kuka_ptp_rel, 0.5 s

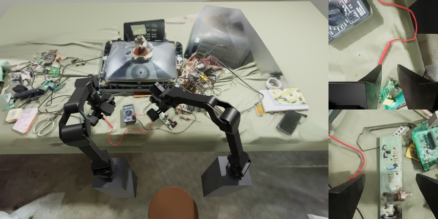R joints 50 120 91 -39 3 8, 318 55 54, 28 25 -93, 67 -75 0, 73. L joints 10 93 68 -69 2 123, 263 351 90, -6 -5 -100, -92 38 4, 22. Camera -199 40 874, 54 -1 -84, -2 -100 0

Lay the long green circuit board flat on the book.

R: PTP_REL {A1 -0.18, A2 2.22, A3 -2.86, A4 4.93, A5 0.45, A6 0.30}
R: GRIP(60.5)
L: GRIP(22.3)
